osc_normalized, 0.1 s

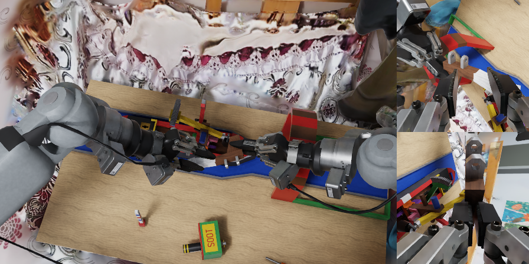R 476 -7 383, 28 88 -39, 28 31 91, 7. L 425 53 417, 2 -77 -64, -41 58 -70, 33. Camera 106 59 1290, 40 1 -92, 3 -100 0

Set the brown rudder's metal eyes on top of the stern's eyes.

[-0.048, 0.004, -0.030, 0.067, 0.089, -0.004, 1.00, -0.050, 0.035, -0.021, -0.058, 0.066, 0.061, 0.45]
